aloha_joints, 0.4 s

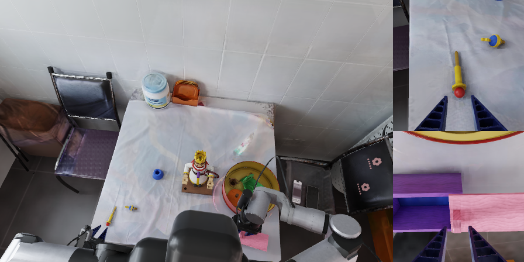R joints -64 -74 76 -129 -83 73 -11, 192 -213 107, -16 3 -99, -16 -99 -1, 29. L joints -2 87 -97 -101 -93 68 -72, 149 419 46, 82 -18 -55, -21 -98 0, 31. Camera 28 0 1264, 49 3 -87, 11 -99 2
[-0.031, 1.525, -1.698, -1.764, -1.624, 1.192, -1.255, 0.30, -1.116, -1.297, 1.322, -2.254, -1.443, 1.273, -0.184, 0.28]

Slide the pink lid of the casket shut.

[-0.031, 1.525, -1.698, -1.764, -1.624, 1.192, -1.255, 0.30, -1.097, -1.279, 1.339, -2.242, -1.409, 1.258, -0.177, 0.27]
